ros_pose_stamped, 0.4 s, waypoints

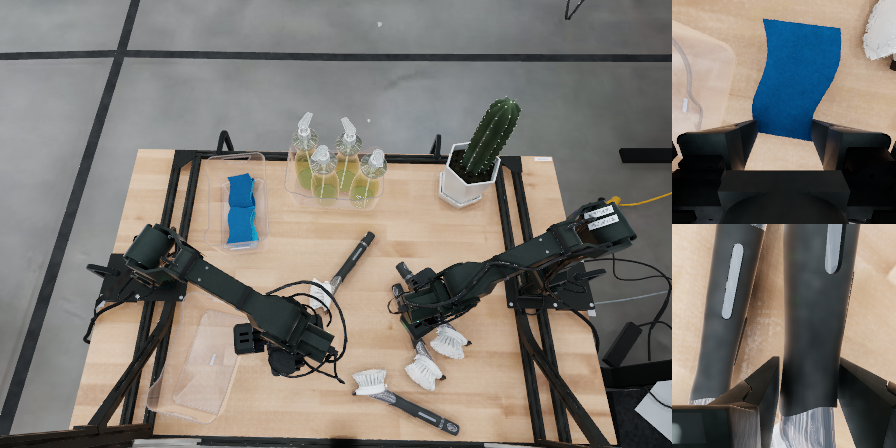R -86 -209 59, -1 0 -100, 55 -83 0, 28. L -153 152 68, -2 13 -99, 17 -98 -13, 53. Camera -291 27 1039, 40 0 -92, 2 -100 1
right_pose: {position: {x: -0.0862, y: -0.2090, z: 0.0587}, orientation: {x: -0.957, y: -0.289, z: 0.007, w: 0.000}}
right_gripper: {position: 0.0275}
left_pose: {position: {x: -0.1527, y: 0.1522, z: 0.0684}, orientation: {x: -0.994, y: -0.088, z: 0.004, w: 0.067}}
left_gripper: {position: 0.0531}

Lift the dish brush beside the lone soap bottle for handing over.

right_pose: {position: {x: -0.0916, y: -0.1354, z: 0.1148}, orientation: {x: -0.879, y: -0.439, z: -0.178, w: 0.053}}
right_gripper: {position: 0.0000}
left_pose: {position: {x: -0.0533, y: 0.1787, z: 0.1345}, orientation: {x: -0.990, y: -0.119, z: 0.007, w: 0.071}}
left_gripper: {position: 0.0126}
